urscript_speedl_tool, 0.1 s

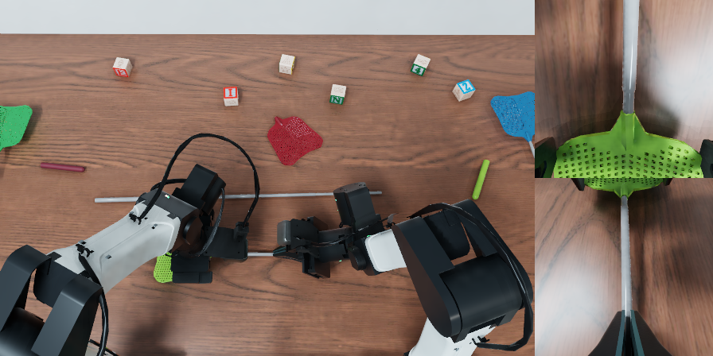R 9 869 229, -86 51 1, 1 0 100, 6. L -140 863 228, 5 100 4, 1 4 -100, 86. Camera 893, -2 91 41, 100 2 0

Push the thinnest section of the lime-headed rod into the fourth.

speedl(in_tool([-0.021, -0.004, 0.011, 0.00, 0.00, 0.00]), a=5) # right
rq_move(253) # right
speedl(in_tool([-0.022, -0.010, -0.041, 0.03, -0.03, -0.02]), a=5) # left
rq_move(0) # left
